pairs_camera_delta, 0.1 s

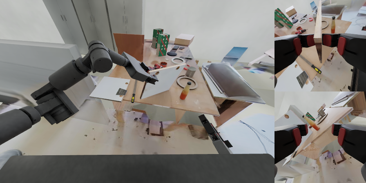R 507 221 686, 8 -57 82, 70 62 36, 106. L 123 -115 709, 62 11 77, 42 79 -45, 2. Base. Head 0 46. Camera 737, -1 -71 -71

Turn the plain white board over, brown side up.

R: position x=+0 y=+0 z=+0 rotation rx=+0.1 ry=+0.0 rz=+0.0 | L: position x=-8 y=+8 z=+3 rotation rx=+6.7 ry=+2.6 rz=+6.2 grip=-2
